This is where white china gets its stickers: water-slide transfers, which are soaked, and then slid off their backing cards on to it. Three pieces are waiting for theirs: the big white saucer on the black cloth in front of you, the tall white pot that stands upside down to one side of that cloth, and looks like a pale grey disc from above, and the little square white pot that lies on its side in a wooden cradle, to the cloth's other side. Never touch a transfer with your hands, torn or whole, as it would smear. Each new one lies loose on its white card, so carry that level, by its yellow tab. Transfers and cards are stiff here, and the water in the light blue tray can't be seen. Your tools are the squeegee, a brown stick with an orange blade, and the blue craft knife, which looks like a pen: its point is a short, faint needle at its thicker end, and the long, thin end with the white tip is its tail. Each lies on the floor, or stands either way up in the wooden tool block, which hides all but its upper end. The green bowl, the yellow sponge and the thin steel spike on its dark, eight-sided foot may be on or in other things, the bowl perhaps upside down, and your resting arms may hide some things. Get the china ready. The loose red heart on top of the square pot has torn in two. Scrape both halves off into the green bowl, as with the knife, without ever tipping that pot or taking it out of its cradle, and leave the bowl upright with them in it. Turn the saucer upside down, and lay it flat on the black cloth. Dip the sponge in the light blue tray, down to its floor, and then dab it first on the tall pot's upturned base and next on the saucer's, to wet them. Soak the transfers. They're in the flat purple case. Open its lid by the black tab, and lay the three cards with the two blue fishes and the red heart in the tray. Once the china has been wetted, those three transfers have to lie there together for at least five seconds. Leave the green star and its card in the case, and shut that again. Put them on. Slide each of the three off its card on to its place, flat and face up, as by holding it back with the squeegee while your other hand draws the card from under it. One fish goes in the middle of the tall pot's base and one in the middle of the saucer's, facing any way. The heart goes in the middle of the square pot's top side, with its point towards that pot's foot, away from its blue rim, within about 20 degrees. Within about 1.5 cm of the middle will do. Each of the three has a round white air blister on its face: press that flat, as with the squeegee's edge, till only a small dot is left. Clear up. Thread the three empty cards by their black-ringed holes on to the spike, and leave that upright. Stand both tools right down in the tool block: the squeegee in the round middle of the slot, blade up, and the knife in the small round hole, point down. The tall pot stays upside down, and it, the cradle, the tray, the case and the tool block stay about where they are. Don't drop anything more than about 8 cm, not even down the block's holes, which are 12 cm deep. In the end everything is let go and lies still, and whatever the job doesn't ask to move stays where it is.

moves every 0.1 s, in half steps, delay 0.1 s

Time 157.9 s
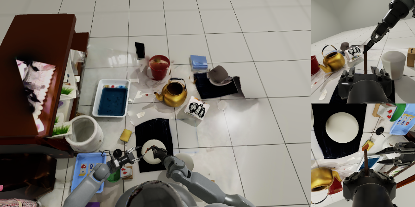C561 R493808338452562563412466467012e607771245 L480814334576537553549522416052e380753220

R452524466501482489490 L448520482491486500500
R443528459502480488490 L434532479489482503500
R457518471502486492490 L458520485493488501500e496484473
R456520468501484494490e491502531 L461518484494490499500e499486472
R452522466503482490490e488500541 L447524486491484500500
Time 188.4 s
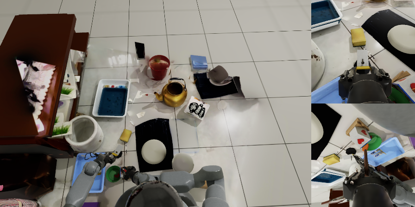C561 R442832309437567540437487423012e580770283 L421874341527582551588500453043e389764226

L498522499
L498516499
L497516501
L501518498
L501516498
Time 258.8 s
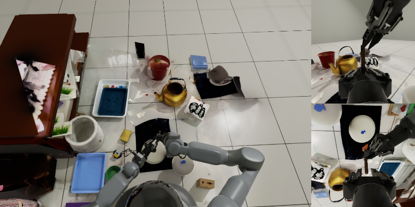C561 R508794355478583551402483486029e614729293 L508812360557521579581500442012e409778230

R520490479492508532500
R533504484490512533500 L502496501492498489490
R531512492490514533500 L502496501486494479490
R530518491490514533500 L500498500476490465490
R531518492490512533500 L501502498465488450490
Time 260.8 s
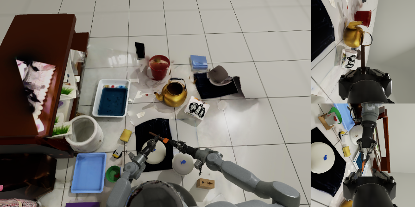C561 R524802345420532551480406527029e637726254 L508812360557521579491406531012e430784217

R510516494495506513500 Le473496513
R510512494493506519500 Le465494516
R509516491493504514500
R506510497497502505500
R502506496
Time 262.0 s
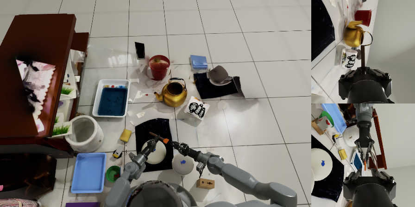C561 R526804344419525552491405531029e636729254 L508812360557521579491406531012e426783218

hold
R485506508
R474510516
R470508518
R484502514
R486502513
R488504514
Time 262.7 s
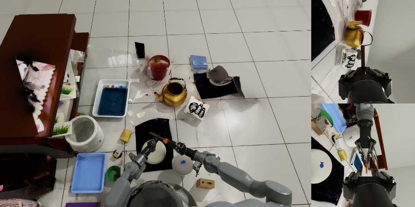C561 R521807346419525552491406532029e634733257 L508812360557521579491406531012e426783218

R485502512
R486500513
R488500514
R488500514
R489500512
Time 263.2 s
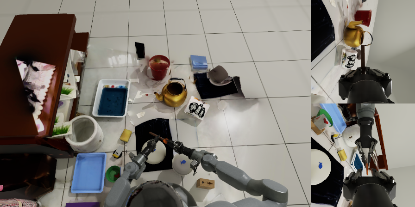C561 R517808348419525552491406532029e632735258 L508812360557521579491406531012e426783218

R494498508502500501470
R499496506502500501470
R502496505501500498481
hold
hold
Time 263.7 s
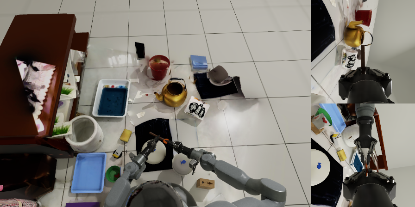C561 R516808349418525552491406532004e631736259 L508812360557521579491406532012e426783218

hold
hold
hold
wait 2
L499498502500500500525
L499498502500500500525
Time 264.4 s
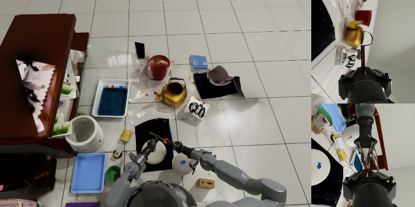C561 R516808349419526552491406532004e631736259 L508812360557521579491406531015e426783219

L500500500500500500520
L504502497500500500506
L504502497
L504502497
L504504497
L487498473
L468490449
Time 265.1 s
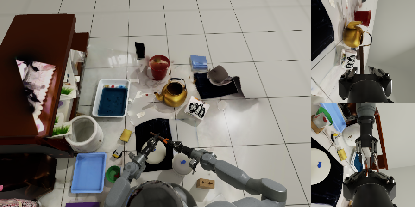C561 R517808349419526552490406532005e632735258 L507811359557520580491405531036e424782216

R523490487495508497496 L459488440
R549480476490514493496 L463482445
R543484473492510494496 L478488464
R546484472490512493496 L492496485
R554486465487516491496 L499498497
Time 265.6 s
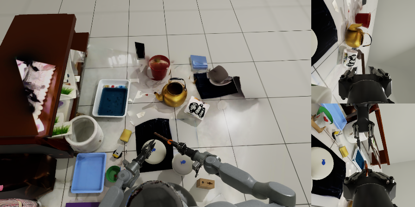C561 R525805346425533558490408538005e636726253 L500808348557520580491405531036e418778207

R563482461487516491496
R542488472491508495496
R541496469490508493496
R552502461487514491496
R561502453485516490496
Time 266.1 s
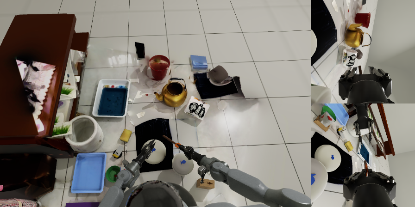C561 R538802338435543563489413548005e641713246 L500808348557520580491405531036e418778207

R541506465489510494496
R539508464489510494496
R551512454486514493496
R559512447483516489496
R539508464490510493496
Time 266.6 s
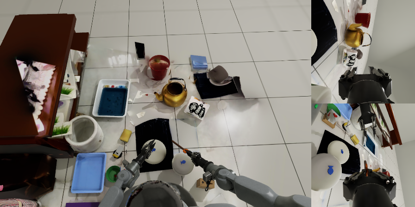C561 R551803329446554565490420559005e642700240 L500808348557521580491405531036e418778207

R535508462489510494496
R548512451486514493496
R556512444485516490496
R536510460489510492496
R535506459488510494496
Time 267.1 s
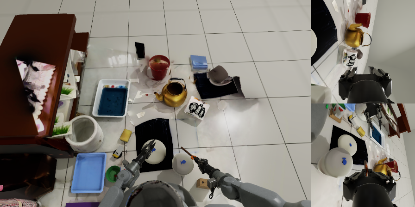C561 R561805320456563564491426566005e641688235 L500809348557521580491405531036e418778207

R546506450486514493496
R556508441485516490496e488436498
R535506459490510493496e490456506
R531500462490510493496
R543502452487514491496
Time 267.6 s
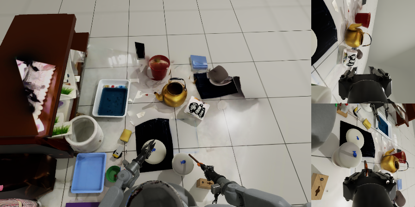C561 R571806310468571562495433574005e639678234 L500809348557521580491405531036e418778207

R550506438483516489496
R534504457489510494496
R530504455489510494496
R540508444487516491496
R544508433483518489496
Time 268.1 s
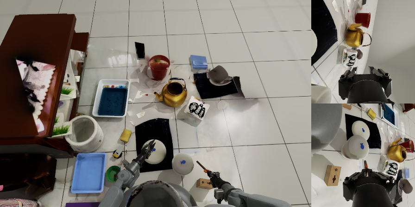C561 R581807298480580557500441581005e636669233 L500809348557521580491405531036e418778207

R527506453488510494496
R526510455489510494496
R535516442487514491496
R540518431483518489496
R525512452488512494496e495488513
